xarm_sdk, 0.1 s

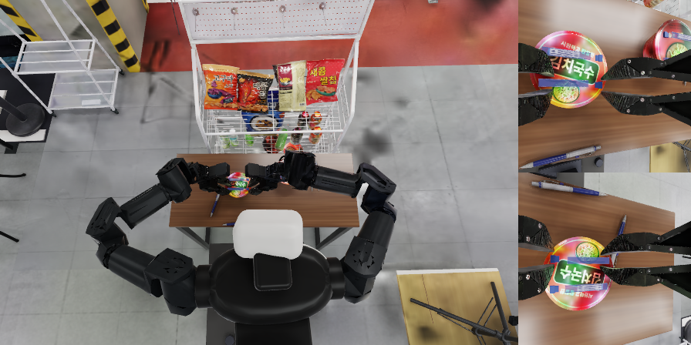R 389 45 96, 1 53 -85, 100 -3 0, 17. L 395 138 96, -1 -49 -87, -100 3 0, 17. Camera -11 23 1354, 35 -1 -94, -6 -100 -1
right.set_servo_cartesian([388.9, 45.5, 96.5, 180.0, -32.3, 88.6])
right.set_gripper_position(157)
left.set_servo_cartesian([395.0, 137.5, 95.9, -179.7, -29.1, -91.8])
left.set_gripper_position(157)

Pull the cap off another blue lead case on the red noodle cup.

right.set_servo_cartesian([390.1, 46.5, 98.1, 179.7, -32.3, 88.6])
right.set_gripper_position(229)
left.set_servo_cartesian([393.9, 136.3, 96.1, -179.7, -29.2, -91.8])
left.set_gripper_position(234)
